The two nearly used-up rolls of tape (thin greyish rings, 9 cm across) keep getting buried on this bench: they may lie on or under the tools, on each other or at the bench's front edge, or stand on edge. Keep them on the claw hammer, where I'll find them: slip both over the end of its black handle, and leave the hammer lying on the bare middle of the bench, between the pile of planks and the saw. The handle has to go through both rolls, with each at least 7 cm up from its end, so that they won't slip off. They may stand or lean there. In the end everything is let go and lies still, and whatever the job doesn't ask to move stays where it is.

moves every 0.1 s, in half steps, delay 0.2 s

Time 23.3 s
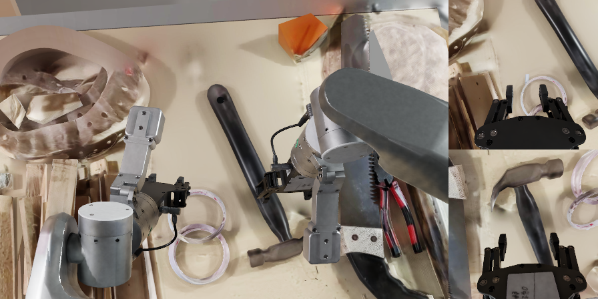C570 R523724317490599494402489483059e599648284 L477721323515583554599490487035e458668209

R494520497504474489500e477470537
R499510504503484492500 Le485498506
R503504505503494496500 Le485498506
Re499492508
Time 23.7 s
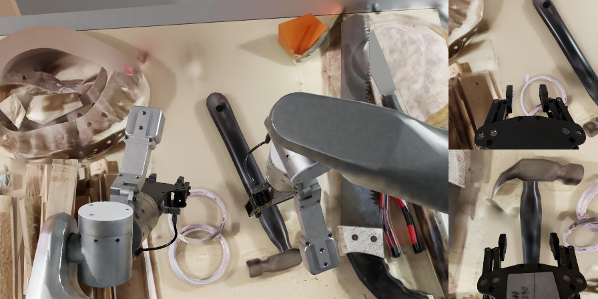C570 R520728316500600498408499461059e592645290 L477721323516583554599490487035e458668209

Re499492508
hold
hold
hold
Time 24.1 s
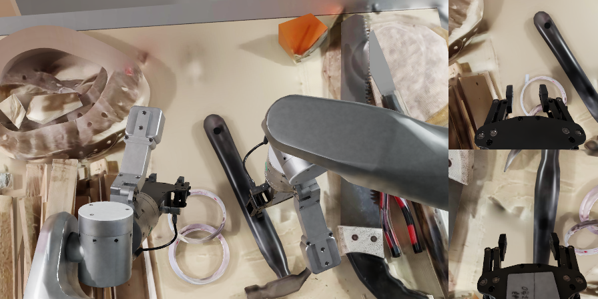C570 R520728316501600499409501459059e591643291 L477721323515583554599490487035e456668210

hold
R498502487
R497502473
R495510446
R496516430e507492505
R497534435498500500500e501490508
